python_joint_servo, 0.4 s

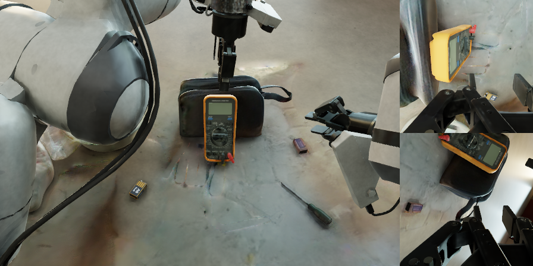R joints -21 -30 13 -164 93 139 -43, 449 -227 271, 65 51 -56, 30 50 81, 32. L joints -31 33 9 -74 -10 90 -119, 567 -29 259, -31 2 -95, -94 -12 31, 50. Camera -74 -44 829, 64 7 -76, 11 -99 0
right.servo_j([-0.371, -0.519, 0.235, -2.856, 1.621, 2.419, -0.752])
right.gripper.move(0.032)
left.servo_j([-0.546, 0.581, 0.164, -1.295, -0.178, 1.569, -2.074])
left.gripper.move(0.050)

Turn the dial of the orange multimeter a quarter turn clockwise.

right.servo_j([-0.371, -0.519, 0.235, -2.856, 1.622, 2.419, -0.753])
left.servo_j([-0.544, 0.588, 0.163, -1.285, -0.178, 1.569, -2.074])
